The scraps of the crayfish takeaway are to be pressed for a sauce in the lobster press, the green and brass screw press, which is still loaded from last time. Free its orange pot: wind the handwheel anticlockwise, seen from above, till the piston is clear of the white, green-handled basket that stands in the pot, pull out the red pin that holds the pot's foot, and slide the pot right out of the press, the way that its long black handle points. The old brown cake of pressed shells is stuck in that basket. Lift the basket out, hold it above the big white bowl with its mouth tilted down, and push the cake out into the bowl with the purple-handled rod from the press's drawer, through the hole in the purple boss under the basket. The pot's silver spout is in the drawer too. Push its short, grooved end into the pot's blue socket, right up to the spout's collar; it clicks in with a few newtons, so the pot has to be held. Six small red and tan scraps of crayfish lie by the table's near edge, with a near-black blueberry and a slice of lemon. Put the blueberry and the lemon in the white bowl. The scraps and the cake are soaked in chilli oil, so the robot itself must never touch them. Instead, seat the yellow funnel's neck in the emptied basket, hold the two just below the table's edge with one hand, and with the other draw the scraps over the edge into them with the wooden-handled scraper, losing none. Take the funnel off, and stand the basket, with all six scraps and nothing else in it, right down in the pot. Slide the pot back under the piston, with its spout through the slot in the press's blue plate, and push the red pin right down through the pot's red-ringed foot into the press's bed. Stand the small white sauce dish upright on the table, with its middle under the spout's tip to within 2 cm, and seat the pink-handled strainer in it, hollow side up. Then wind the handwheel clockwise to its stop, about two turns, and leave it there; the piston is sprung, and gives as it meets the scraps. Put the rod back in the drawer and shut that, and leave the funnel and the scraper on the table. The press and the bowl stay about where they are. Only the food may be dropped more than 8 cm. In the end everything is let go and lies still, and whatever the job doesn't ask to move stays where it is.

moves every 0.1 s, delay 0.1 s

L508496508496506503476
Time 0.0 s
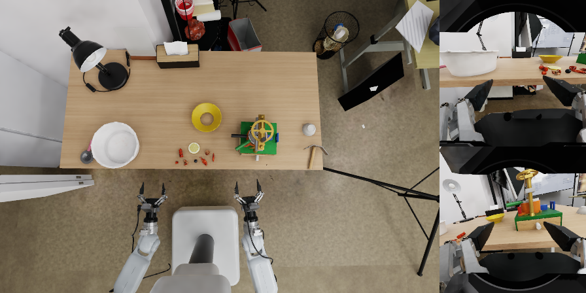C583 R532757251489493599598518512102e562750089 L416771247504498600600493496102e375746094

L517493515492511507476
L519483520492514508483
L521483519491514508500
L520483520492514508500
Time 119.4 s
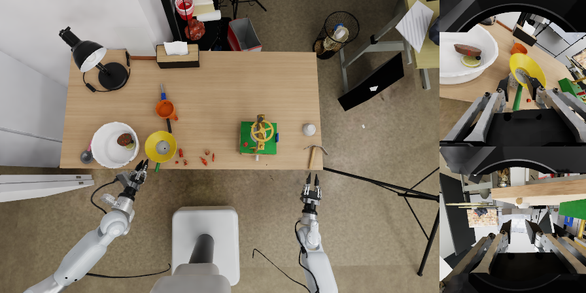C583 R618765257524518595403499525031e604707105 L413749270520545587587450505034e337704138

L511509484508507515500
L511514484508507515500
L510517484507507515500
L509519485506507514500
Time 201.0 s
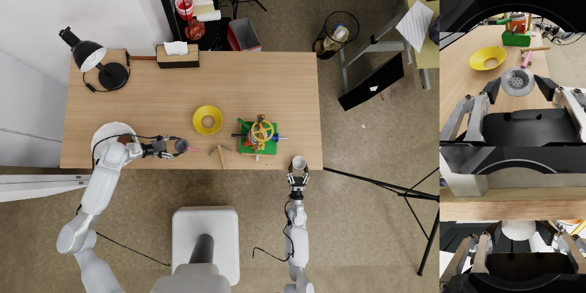C583 R601768272499468595400500499070e583751122 L455760286584551515518499402071e362716190

R503503499 L500520482499504501490
R504499500 L500518490499502500490
Re484512501 L501518494
Re478516501 L500520495
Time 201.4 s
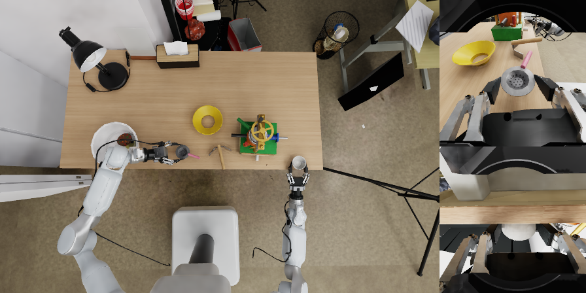C583 R601769272500469595400500500070e578755122 L455767281585551512514499401071e362719188

R503498500 L499517496499501501490
R503497500 L499513497
Re482512502 L499511498
R498502500e476516503 L499508498
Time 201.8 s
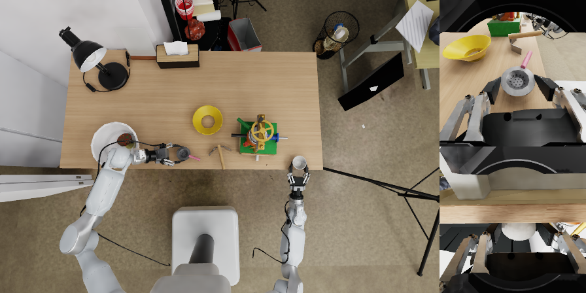C583 R601769272500468595400500500070e574758122 L455772280585552511513499401071e363720188

R502499500 L500508499
R502499500 L500509500
L500510500
Re479513504 L499510500
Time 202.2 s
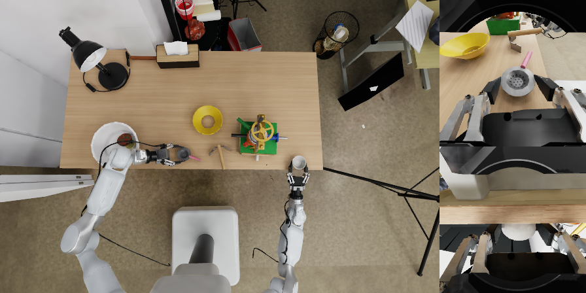C583 R602768272501468595400499501070e569761123 L455774280585552510513499401071e363721188

R499502500e480512504 L499506500
R503499499 L499504500
L499503500
R498501500 L499503500
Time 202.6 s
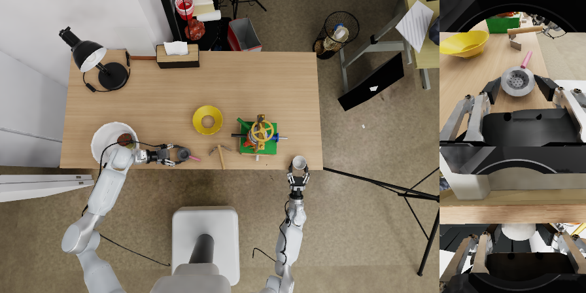C583 R602768272501467595400499501070e566763124 L455775280585552510513498401071e363721188

R498502500 L500503500
L500503500
hold
hold
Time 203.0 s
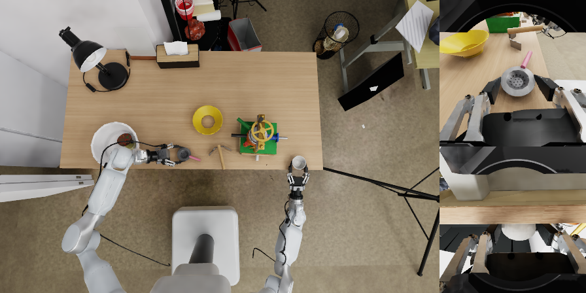C583 R602769272501468595400499501070e565763124 L455776280585552510513498401071e364721188

hold
hold
R500500500500500500523 L500500499500500500520
R500500500500500500523 L500500500500500500520
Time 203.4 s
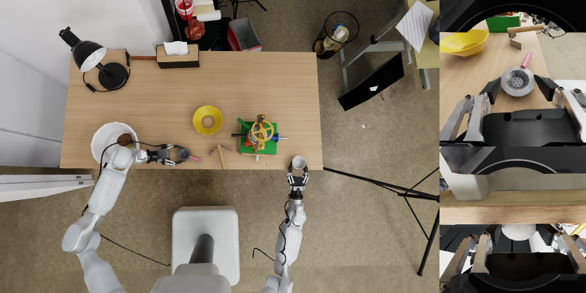C583 R601769272501468595400499501072e565764124 L455776280585552510513498401074e364721188

R500500500500500500518 L500500500500500500515
R500500500500500500505
hold
hold
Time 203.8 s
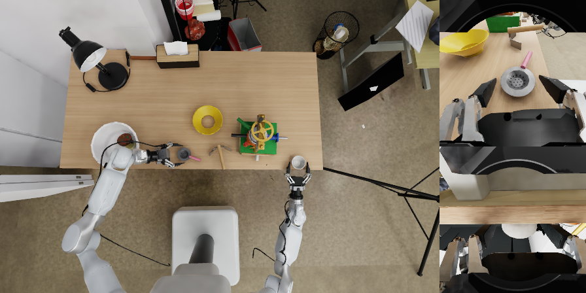C583 R602769272501468595400499501091e565763122 L455776280585552510513498401089e363721187

hold
R500498488 L487492498
R500496475 L474484496
R500498478 L477484499
R500498485497499502500e490501485 L480483499501498498500
R501496488495497504500e492500485 L478480495501496496500
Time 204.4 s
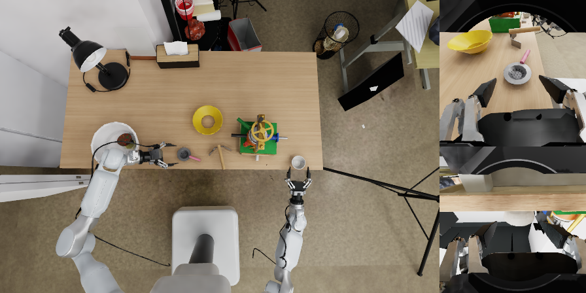C583 R601768266500470595400498500091e564762116 L447771279585551511514498401089e358718184

R504494486495498504500 L472480496501494496500
R504495489494497504500 L474480495502493496500
R503496491493496505500 L474478494502492495500
R503495492493496505500 L472478493502491495500
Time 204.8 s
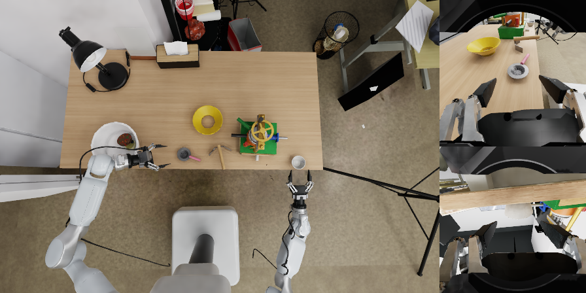C583 R603767262498478598401490496091e564761111 L435762277586546521525499403089e351716175

R501496495495498503500 L482486495501494497500
R501497495495498503500 L483486494501495496500
R502498494494497504500 L482483494501494495500
R503496494495497503500 L477484495501493497500
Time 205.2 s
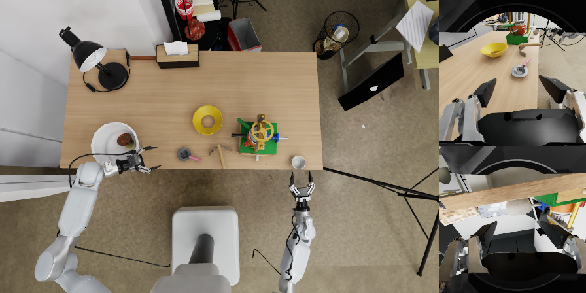C583 R604766260496486599402483493091e568757107 L426755276586540531534498406089e346713166

R502496495496497503500 L484486496501495497500
R501498496497498502500 L489490497501496497500
R503497493493497504500 L495496498
R503497491490495507500 L500499498
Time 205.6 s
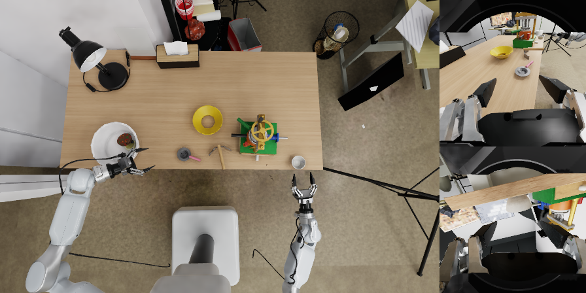C583 R604766258492493599403477491091e571754104 L421752275586537536540498408089e343710160

R503494493493496504500 L502498499
R501497497495498524500
R499500499494500546500
R500500500493500554500
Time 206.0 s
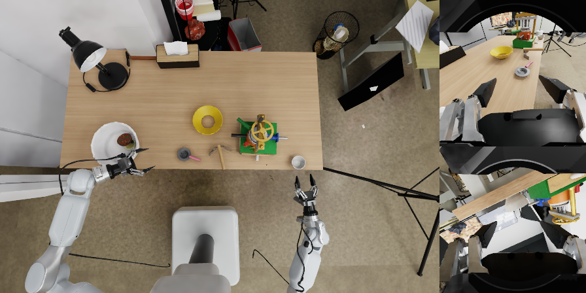C583 R605765256489500599419442491091e573752103 L422751275586537536540498408089e342710160

R501499500494500554500e492507503
R502497501494501553500e497503501
R499503500492500552500
R497502500493499553500
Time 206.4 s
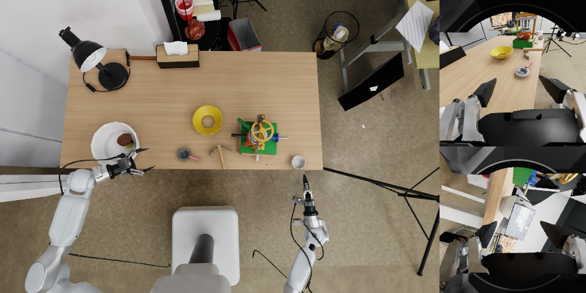C583 R606767256490502599486401500091e570754103 L422751275586537536540498408089e342710160

R499498500494500553500e513488494
R500498500493500555500e527476488
R496506499491498559500e528474488
R493509499490497565500e520480491
